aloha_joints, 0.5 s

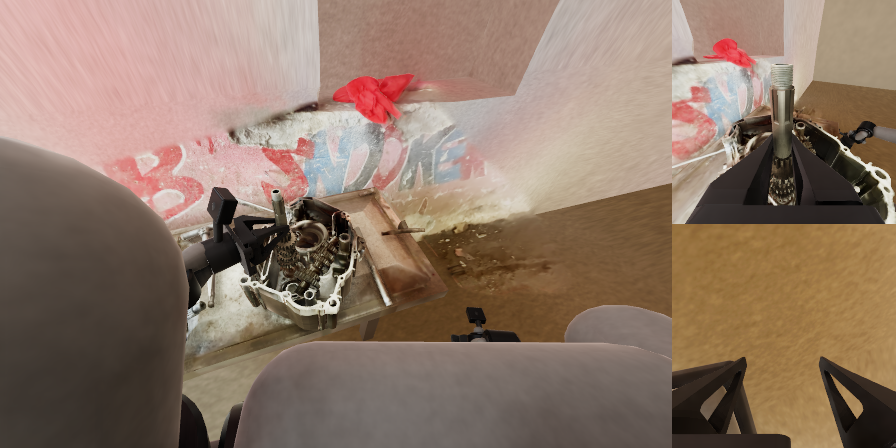R joints 35 21 14 -109 5 56 -2, 290 -358 -269, 24 -20 -95, -14 -98 17, 89. L joints -61 91 -103 -119 53 -45 -15, 373 165 189, 64 -76 -12, -76 -65 1, 21. Torso joints 291. Base. Camera 65 60 516, 69 0 -72, 0 -100 0
[-1.065, 1.590, -1.799, -2.086, 0.928, -0.794, -0.264, 0.23, 0.613, 0.366, 0.249, -1.896, 0.090, 0.975, -0.041, 0.99, 0.291, 0.000, 0.000, 0.000]

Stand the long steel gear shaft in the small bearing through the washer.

[-1.032, 1.553, -1.799, -2.049, 0.906, -0.822, -0.236, 0.00, 0.613, 0.366, 0.249, -1.896, 0.090, 0.975, -0.041, 0.99, 0.291, 0.000, 0.000, 0.000]
